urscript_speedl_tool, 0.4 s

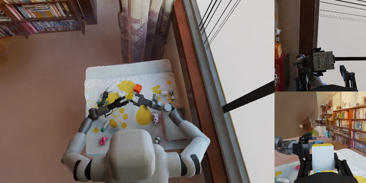R -34 1064 390, -95 -20 25, 25 2 97, 44. L -88 1070 378, 91 -18 38, -23 -97 9, 72. Camera 1282, 0 92 38, 100 0 0

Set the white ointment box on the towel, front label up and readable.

speedl(in_tool([0.000, 0.000, 0.000, 0.00, 0.00, 0.00]), a=5) # right
rq_move(123) # right
speedl(in_tool([0.001, -0.002, 0.041, 0.00, 0.00, 0.00]), a=5) # left
rq_move(0) # left
